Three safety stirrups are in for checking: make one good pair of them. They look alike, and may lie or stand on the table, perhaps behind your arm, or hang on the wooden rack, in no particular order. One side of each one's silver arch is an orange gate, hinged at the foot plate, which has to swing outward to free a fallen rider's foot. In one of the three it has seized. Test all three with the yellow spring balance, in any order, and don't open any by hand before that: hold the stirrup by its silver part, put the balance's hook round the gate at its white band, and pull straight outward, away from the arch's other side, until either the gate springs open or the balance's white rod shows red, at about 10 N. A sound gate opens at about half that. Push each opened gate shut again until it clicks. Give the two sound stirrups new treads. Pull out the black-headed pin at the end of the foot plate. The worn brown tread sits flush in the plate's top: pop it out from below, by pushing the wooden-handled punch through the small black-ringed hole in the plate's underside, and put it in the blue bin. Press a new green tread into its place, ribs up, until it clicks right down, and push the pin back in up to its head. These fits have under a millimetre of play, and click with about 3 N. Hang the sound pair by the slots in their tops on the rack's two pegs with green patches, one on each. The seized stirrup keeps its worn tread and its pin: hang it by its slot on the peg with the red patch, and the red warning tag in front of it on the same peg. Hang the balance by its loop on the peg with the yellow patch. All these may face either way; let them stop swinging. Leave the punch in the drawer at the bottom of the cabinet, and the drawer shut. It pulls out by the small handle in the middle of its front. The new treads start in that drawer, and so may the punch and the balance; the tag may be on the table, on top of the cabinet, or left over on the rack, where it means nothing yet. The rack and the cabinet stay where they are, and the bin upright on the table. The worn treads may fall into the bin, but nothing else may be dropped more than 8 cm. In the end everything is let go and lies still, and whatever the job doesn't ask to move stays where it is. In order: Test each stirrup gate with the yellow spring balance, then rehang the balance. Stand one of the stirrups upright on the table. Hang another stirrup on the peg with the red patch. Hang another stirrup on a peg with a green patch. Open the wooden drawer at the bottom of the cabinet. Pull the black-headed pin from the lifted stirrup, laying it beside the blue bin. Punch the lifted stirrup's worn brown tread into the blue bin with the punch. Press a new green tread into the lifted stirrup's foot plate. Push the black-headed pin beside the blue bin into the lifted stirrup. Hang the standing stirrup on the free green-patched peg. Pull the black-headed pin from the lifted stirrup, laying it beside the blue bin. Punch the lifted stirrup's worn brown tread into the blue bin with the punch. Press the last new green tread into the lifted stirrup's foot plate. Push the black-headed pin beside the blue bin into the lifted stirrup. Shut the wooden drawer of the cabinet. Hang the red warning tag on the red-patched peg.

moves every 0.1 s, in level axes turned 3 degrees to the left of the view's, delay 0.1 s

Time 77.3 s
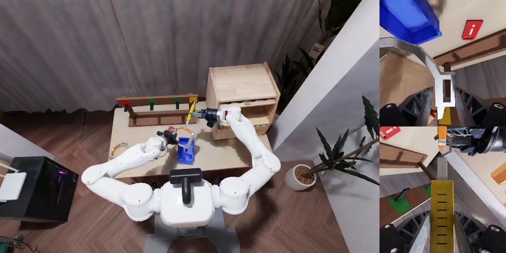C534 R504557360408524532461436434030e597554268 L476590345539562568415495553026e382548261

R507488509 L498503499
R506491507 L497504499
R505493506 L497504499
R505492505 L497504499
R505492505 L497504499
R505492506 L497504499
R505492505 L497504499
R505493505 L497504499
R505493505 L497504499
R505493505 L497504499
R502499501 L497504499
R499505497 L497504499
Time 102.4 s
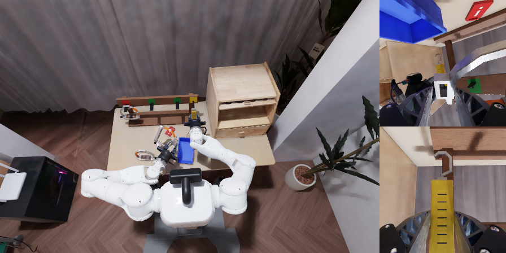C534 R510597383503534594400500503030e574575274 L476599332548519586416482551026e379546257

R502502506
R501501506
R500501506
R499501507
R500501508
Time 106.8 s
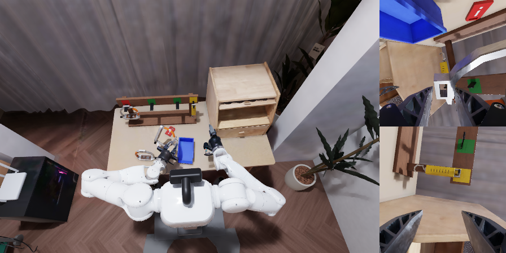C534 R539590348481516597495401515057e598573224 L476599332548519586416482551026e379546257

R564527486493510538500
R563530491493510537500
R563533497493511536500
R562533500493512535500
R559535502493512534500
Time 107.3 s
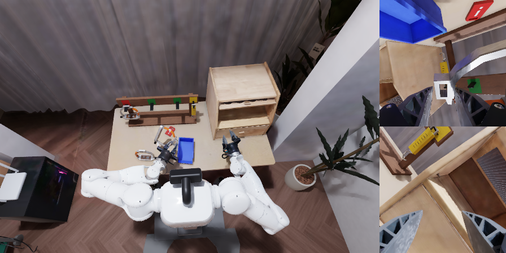C534 R568604342485516598563425522057e594571206 L476599332548519586416482551026e379546257

R557535504494513534500
R551530505495513530500
R544525505496512527500
R532517504498509521500
R524512502499508515500
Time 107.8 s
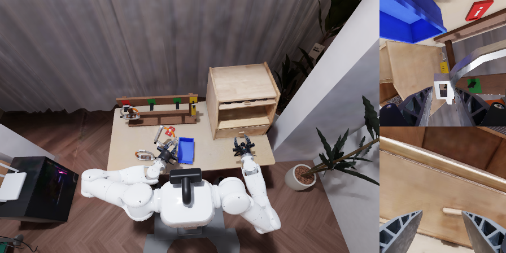C534 R592619344494520598596473511057e588578206 L476599332548519586416482551026e379546257

R512505501500504507500
R504501501
R501499501
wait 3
R500499508
R500499515500501501500
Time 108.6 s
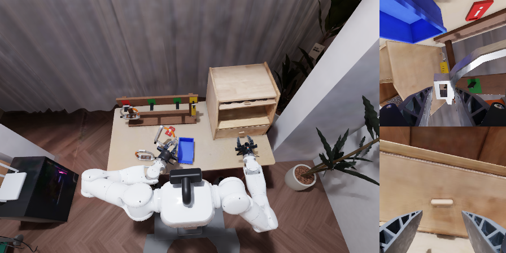C534 R596622345498520598598482506057e586581208 L476599332548519586416482551026e379546257

R499500515
R499500512
R499501509
R499500508
R499501507
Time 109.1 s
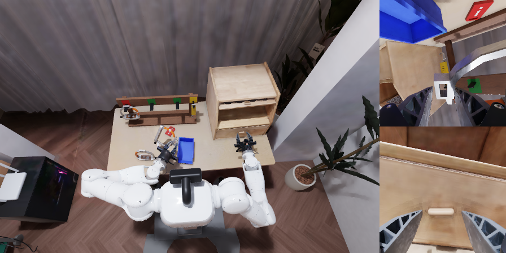C534 R596621351498520598598483506057e586583213 L476599332548519586416482551026e379546257

R499501508
R499501505
hold
R499501499499500500460
R499501499499500500460
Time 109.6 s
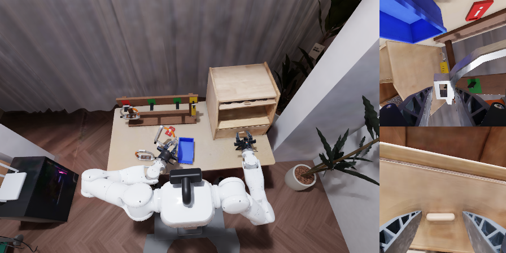C534 R596621353498520598598483505051e586583215 L476599332548519586416482551026e379546257

R499500500500500500460
R501499500500500500460
R501499500500500500460
R501499500500500500460
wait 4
R501500495
R501500489
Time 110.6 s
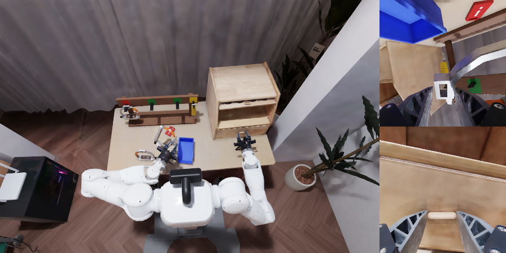C534 R595622352498521598598483506040e586583214 L476599332548519586416482551026e379546257

R502499480
R502499473
R502500467
R503500464
R503499462
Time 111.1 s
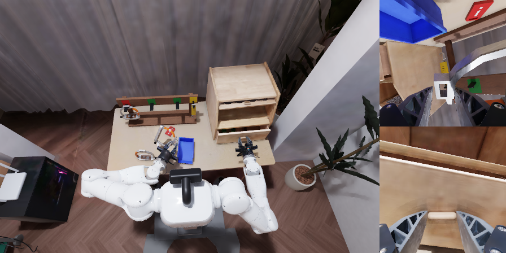C534 R596622340498521598598483506040e585579204 L476599332548519586416482551026e379546257

R503499461
R503499461
R503499461
R503499462
R503499462
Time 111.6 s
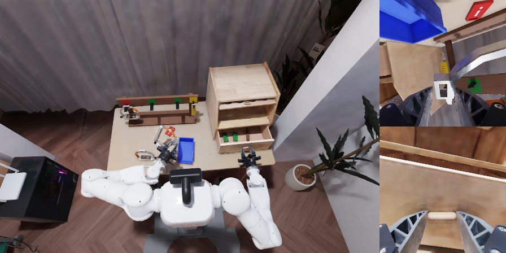C534 R597622321497521598598483506040e582572189 L476599332548519586416482551026e379546257

R503499462
R503499461
R503499461
R503499461
R503499467
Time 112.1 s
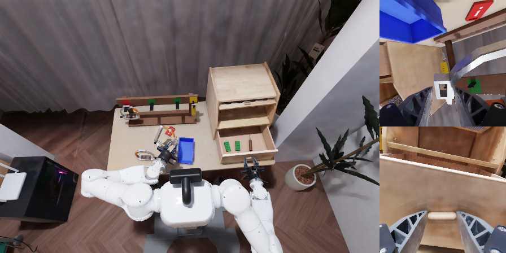C534 R598622302497521598598483506040e577563177 L476599332548519586416482551026e379546257

R503499472
R502499485
R502499494
hold
hold
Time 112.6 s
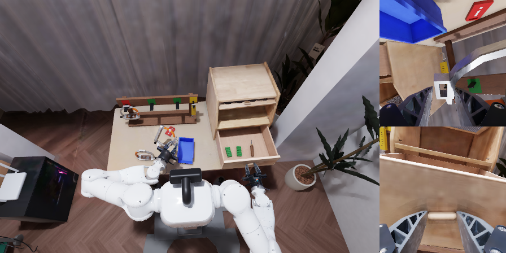C534 R598622293497521598598483506040e574558172 L476599332548519586416482551026e379546257

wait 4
R501499500501501500514 L506491502498500492490
R501499500501501500514 L513482503496500485490
R501499500501501500513 L524470505493501475490
L529463507491500468490
R499502500 L534455506490499460490
R499502500 L537452503489498455490
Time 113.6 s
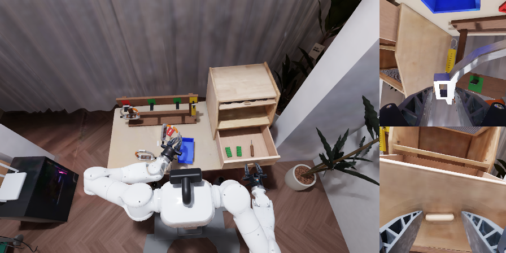C534 R599621293498520598598482505053e573558172 L485587334553508585416524550026e382549260

R500496490 L538450499489498454490e522533512
R500490481 L537450497490499454490e527542508
R502477480 L531455496492499458490
R501467483 L526462496493499463490
R496457487498496505482e485473484 L519473497495499472490e530540494
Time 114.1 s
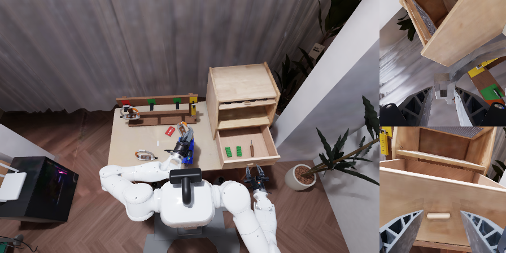C534 R599615287498520598598483505053e571552168 L502564334547484587460584537026e394565266

R491454488497493512482e485473486 L514480498498499480490e526538485
R473458500497488516489 L505492500499499489490
R453469508495483519500 L501497500500500496490
R441477518495482516500e506501503
R441482523495484512500e502518505 L500498500e504514483
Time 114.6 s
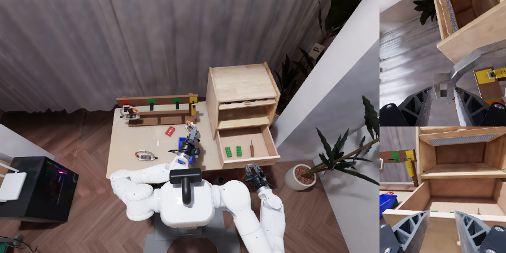C534 R585597286474524594596510524036e571541165 L507557333541476588481592533026e403576263

R444480529497486510500 Le506518479
R444482530497485508500
R442485531496485506500e523529522
R442485532495484505500e525535529 Le506514482
R444483535496484505500 Le507517477
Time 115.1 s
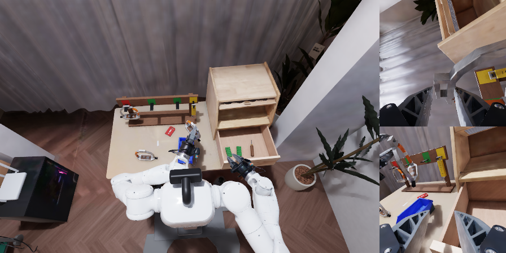C534 R557590300447527581584528545036e580550173 L507557333541476588482592534026e404580259

R445486535495483504500 L498501501
R446492533494481502500
R449496533493480501500 Le506511484
R458503528494485500500 Le508513481
R466508524495490498500
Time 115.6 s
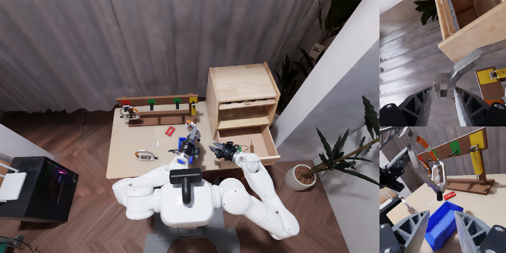C534 R531586316425531558566540564036e600560201 L507557333541476588482592534026e406584253

R473510517497495499500
R479509514e502509528
R488505507e498509513 Le505507489
R496501503 Le505506491
hold
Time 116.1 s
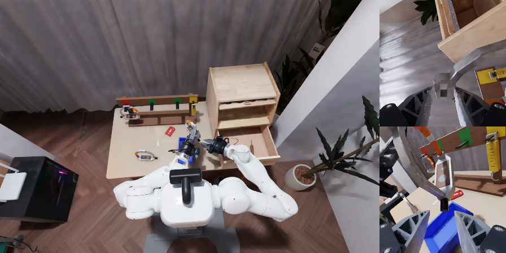C534 R520590323421533552562541567036e605562218 L507557333541476588482592534026e407586250

hold
hold
R496505505
R492509508501500500500
R490508509
R490507508
